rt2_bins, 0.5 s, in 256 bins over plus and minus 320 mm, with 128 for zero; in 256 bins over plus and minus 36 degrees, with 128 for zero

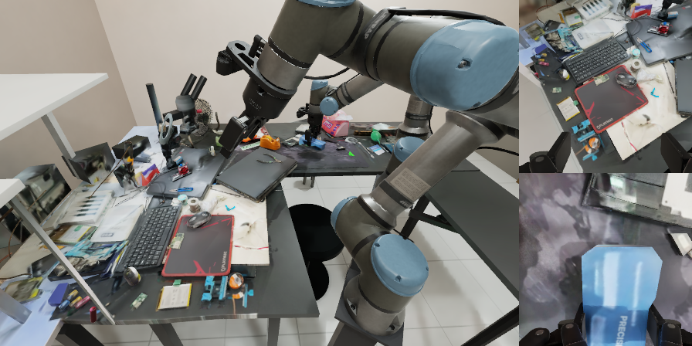R 433 -413 68, 0 0 -100, -14 -99 0, 59. L 376 344 444, 50 1 -87, 1 -100 -1, 88. Camera 118 693 695, 40 -69 -60, -87 -50 0

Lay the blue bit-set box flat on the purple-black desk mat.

0 128 128 128 128 128 128 203 157 113 125 113 149 111 0
